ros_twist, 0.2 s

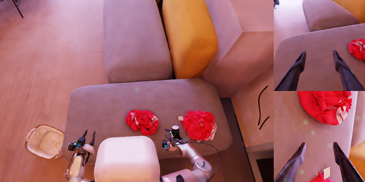R 270 -235 73, 61 44 -66, 71 7 71, 42. L 267 203 217, 95 -21 -24, -21 -98 0, 42. Camera 61 -43 1120, 44 -2 -90, -6 -100 0

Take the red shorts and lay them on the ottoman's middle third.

right_twist: {linear: {x: -0.046, y: 0.002, z: 0.134}, angular: {x: 0.59, y: 0.00, z: -0.68}}
right_gripper: {position: 0.043}
left_twist: {linear: {x: 0.000, y: 0.000, z: 0.000}, angular: {x: 0.00, y: 0.00, z: 0.00}}
left_gripper: {position: 0.043}
